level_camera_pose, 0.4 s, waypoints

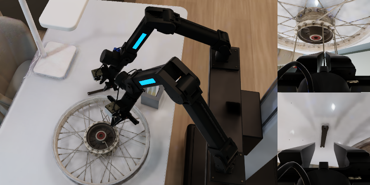R -179 1183 774, -53 82 -22, 38 0 -93, 40. L -105 1054 504, -53 67 -52, 68 -3 -73, 1. Camera 1218, 0 85 53, 100 0 0
R455796444447582478538500407040 L474763376447567448568497427001

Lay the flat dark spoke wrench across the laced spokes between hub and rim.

R456796444447582479537500407040 L473764376448568449568498427000
